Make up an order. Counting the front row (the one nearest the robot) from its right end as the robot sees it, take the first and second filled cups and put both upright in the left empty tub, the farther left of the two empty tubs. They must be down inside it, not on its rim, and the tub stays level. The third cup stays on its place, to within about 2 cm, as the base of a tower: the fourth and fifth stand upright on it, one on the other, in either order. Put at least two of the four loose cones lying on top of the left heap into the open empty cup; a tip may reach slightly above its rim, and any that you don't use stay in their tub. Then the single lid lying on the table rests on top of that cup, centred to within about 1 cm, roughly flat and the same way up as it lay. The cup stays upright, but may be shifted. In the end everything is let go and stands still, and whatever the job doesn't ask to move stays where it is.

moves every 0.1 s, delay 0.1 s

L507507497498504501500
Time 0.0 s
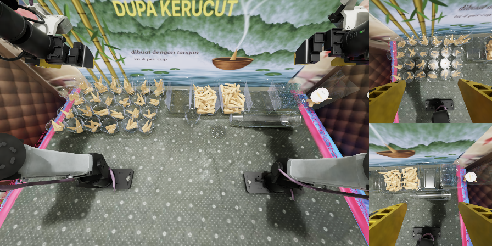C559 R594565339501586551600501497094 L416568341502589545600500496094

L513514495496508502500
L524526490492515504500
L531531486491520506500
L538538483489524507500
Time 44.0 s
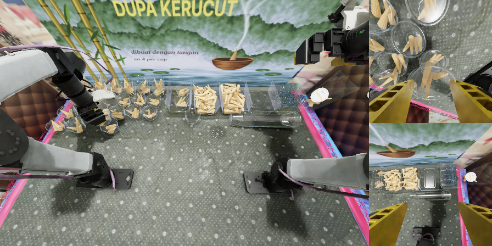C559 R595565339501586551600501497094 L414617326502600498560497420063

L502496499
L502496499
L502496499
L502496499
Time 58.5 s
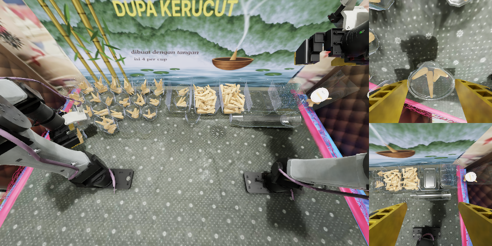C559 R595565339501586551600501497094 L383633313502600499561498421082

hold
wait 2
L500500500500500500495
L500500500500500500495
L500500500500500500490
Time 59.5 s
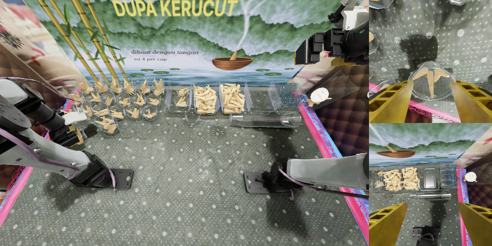C559 R595565339501586551600501497094 L383633313502600499561498421067

L500500500500500500490
L500500500500500500495
L500500500500500500495
L500490500500500500495
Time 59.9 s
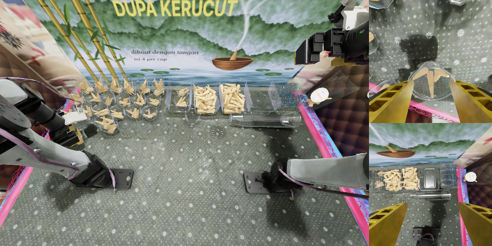C559 R595565339501586551600501497094 L383633313502600499561498421065

L500480500500500500505
L500464500
L499450501
L500438501
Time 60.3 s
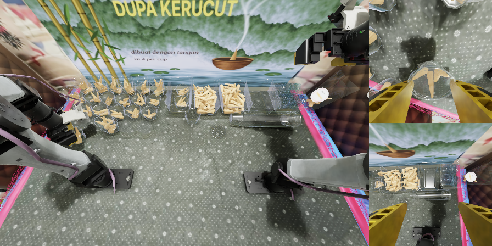C559 R595565339501586551600501497094 L383630313503600498561497421065

L504435498
L518439498
L529443499498499497500
L546460504497499497500
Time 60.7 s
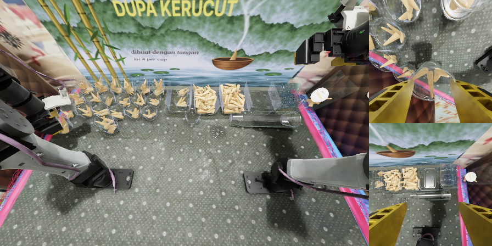C559 R595565339501586551600501497094 L381611316500600501561501421065

L555474507498498497500
L560488510498496497500
L558495511499494498500
L553500511499492499500
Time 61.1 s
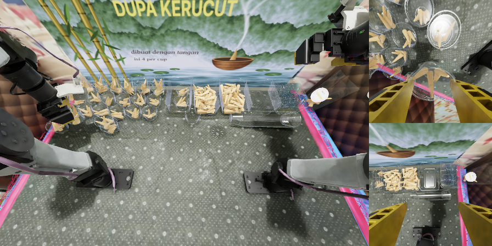C559 R595565339501586551600501497094 L398603322501600500556499417065

L549502510499491499500
L536500508500491499500
L526499506501491500500
L514499503501492500500
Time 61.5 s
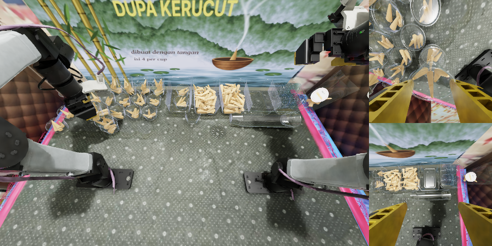C559 R595565339501586551600501497094 L412604325501600498556498417065

L506499501501494500500
L502499501501495500500
L501498501501497500500
L501498501
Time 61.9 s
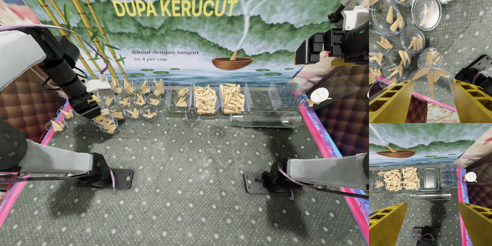C559 R595565339501586551600501497094 L415605326501600498561497421065

L501498501
L501498501
L501498501
L501498501
L501498501
L501498501
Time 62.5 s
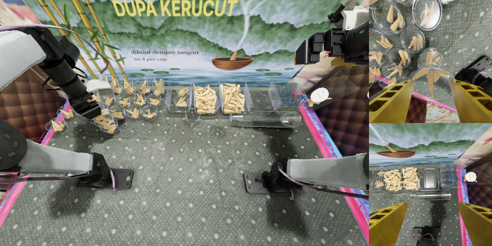C559 R595565339501586551600501497094 L415605326501600498562497421065

L501498501
hold
hold
hold
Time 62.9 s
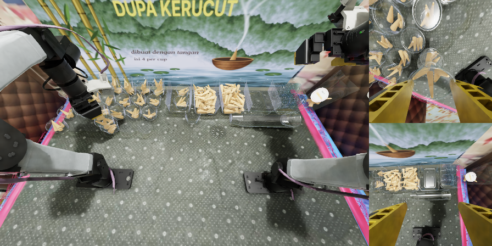C559 R595565339501586551600501497094 L416605326501600498562498422065

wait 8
L500505501
L500509501
L500512500
L501515498
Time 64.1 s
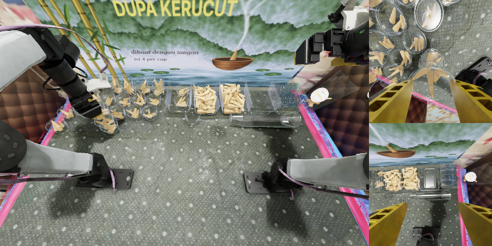C559 R595565339501586551600501497094 L415604327501600499562499422065

L501515497
L501515498
L501514498
L501514498
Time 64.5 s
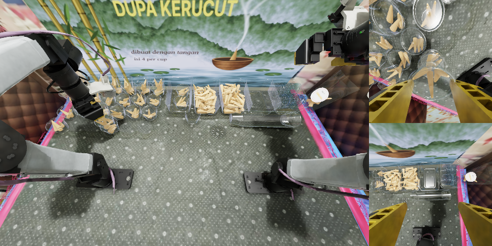C559 R595565339501586551600501497094 L415608327501600500562499421065

L501511498
L501508498
L501506497
L501506497
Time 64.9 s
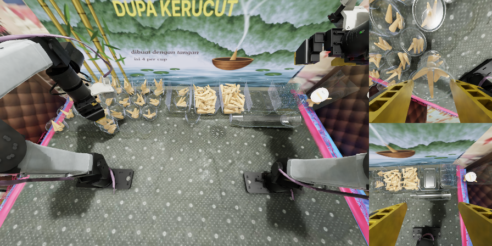C559 R595565339501586551600501497094 L415609327501600500562500421065

L501506496
L501506496
L501506496
L501506496
L501506496
L501505496
L501503498
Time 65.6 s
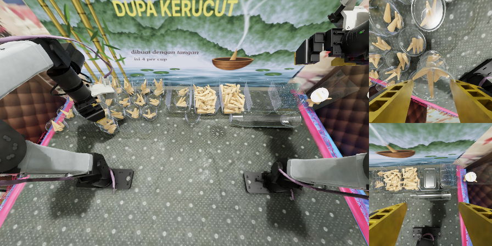C559 R595565339501586551600501497094 L416610326501600499562499421065

L500502499
hold
hold
R492505503499495500500 L500501499500500499517
R485510505499490499500 L500501499500500499517
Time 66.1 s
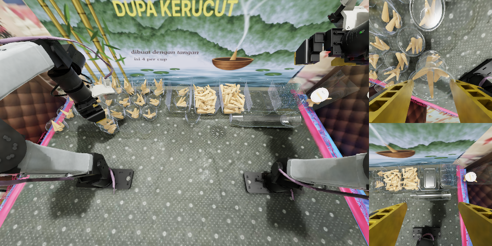C559 R595565339501586551600501497094 L416611326501600499562499421065

R471520510498481498492 L500492499500500499511
R461527514497474498492 L500482499
R452531518498467497488 L502469500504494495500
R447533521499463497492 L504458501508488491500
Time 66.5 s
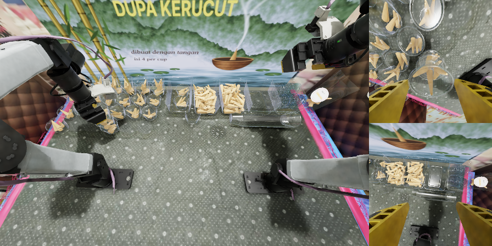C559 R586572341493589546599499516085 L416609326501600499562499421081

R444537524499461497489 L509455499511483487506
R443538525498460498493 L514456498512480484506
R442537525499459498489 L516465497510483485506
R442537524499459498492 L515474499507486487500
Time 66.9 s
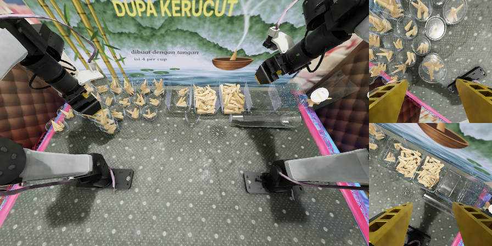C559 R568584347480591536585498552071 L417596327509599514573503432088

R441538522499458498489 L511485500504491491500
R441538521498458499493 L506491501502494493500
R441537520498459499489 L503494501501496496500
R441532521499459500493 L502494501501498497500
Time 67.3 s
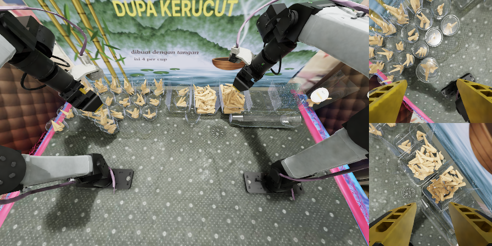C559 R550598353471594520557500582057 L420592327515597519579500438090

R447525518500462501492 L501494501
R453522515500466501495 L501494502
R465516508499474501495 L501494502
R474513504498480501500 L501494502
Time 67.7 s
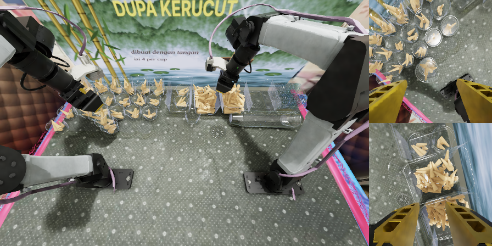C559 R534607360468594507524501597047 L420592327516597519579499439090

R485507498498487501500 L501494502
R492503495497492501500 L501494502
R495502492497495501500 L501494502
R495501492496496501500 L500495502
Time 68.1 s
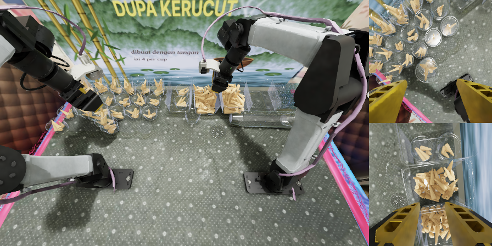C559 R530610362468594505513499599045 L420592327516597519579499439090

R495501493496497501500 L500497501
R495502493496497501500
R495502493496497501500
R496502492496498501500
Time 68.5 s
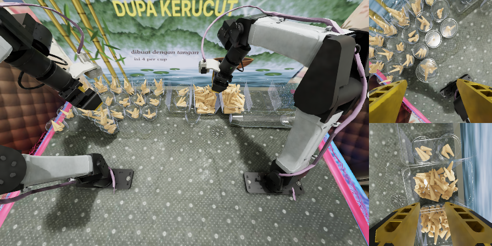C559 R530609362468594505512499599045 L420591327517597520579499439090

R496503492496498501500
R495503492496498501500
R496503492496498501500
R496503493496498501500
R496503493496498501500
R496502493496498501500
R496502493496498501500
R496503493496498501500
R496502493496498501500
R496503493496498501500
R496502493496498501500
R496502493496498501500
R496502493496498501500
R496502493496498501500
R496502493496498501500
R496502494496498501500
R497502495497498501500
R498502497
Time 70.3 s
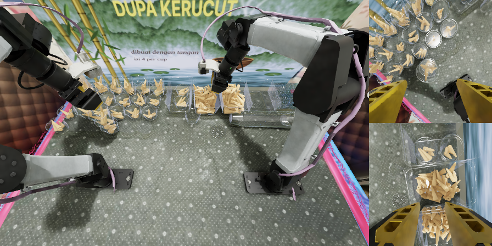C559 R529609361467594503511501599045 L420591327517597520580498439090

R499501498
R500501498
hold
R500504500500498496500
R501506501501496492500
R503511503502492484491
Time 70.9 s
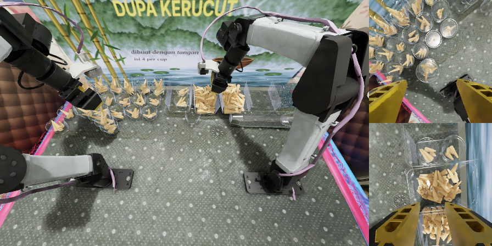C559 R528610361467594501509502600045 L420591327517597520580498439090

R507515505504490478491
R511518506505487471488
R515519506506486467493
R517519506506487468492
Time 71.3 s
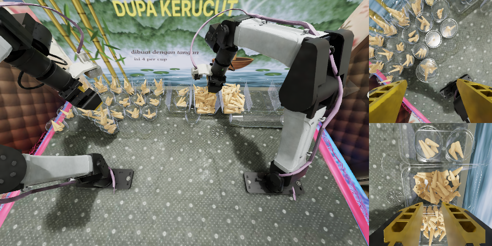C559 R526613362483599502497497600032 L420591327517597520580498439090

R519518505505489471495
R519517505504493479500
R517515505503497486500
R514510504503499491500
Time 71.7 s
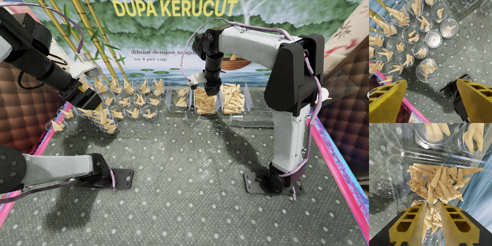C559 R528619363505600506484495599026 L420591327517597520580498439090

R511508503502500494500
R509506502501500495500
R508504502501500496500
R508504501501500496500
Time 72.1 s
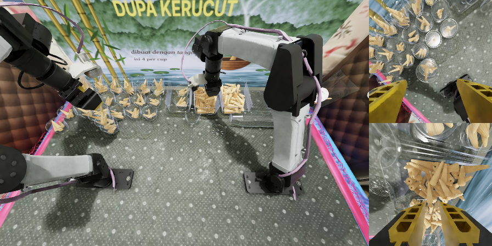C559 R529620364507599507483495598026 L420591327517597520580498439090

R508505501501500496500
R508505501501500496500
R508505501501500496500
R508504501500500496500
R508504501500500496500
R508504501500500496500
R508504501500501496500
R508504501500501496500
R507504500500501496500
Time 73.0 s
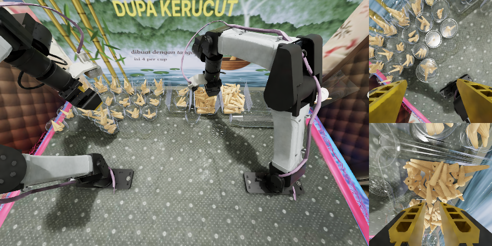C559 R529620364508599507483494598026 L420591327517597520580498439090

R507503500500501496500
R507503500500501497500
R507503500500501497500
R506503500
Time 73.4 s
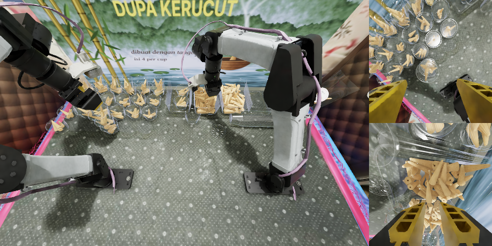C559 R529620364508599508483494598026 L420591327517597520580498439090

R506503499
R506503499
R506503499
R506503500
R506503500
R506504499
R505504499
R505504499
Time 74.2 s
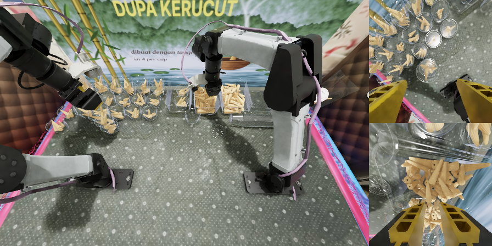C559 R529620364509599508483494598026 L420591327517597520580498439090

R505503499
R505503499
R506510498498501497500
R507516498496501496500
R506515498496501496500
R506517498496500496500
R506514498497500496500
R506512498497500497500
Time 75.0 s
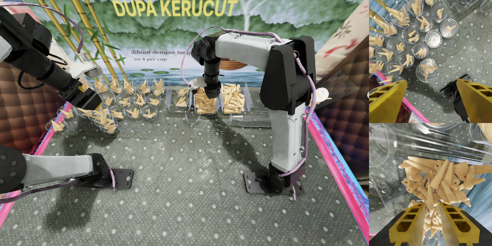C559 R530624364511599505482498598026 L420591327517597520580498439090

R506513498497500497500
R506514498497500497500
R506514498497500497500
R506514499497500497500
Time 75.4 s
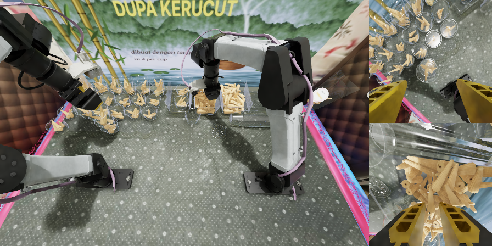C559 R530627363513599502482500598026 L420591327517597520580498439090

R506512499498500497500
R505509500498500497500
R505506500
R505504500
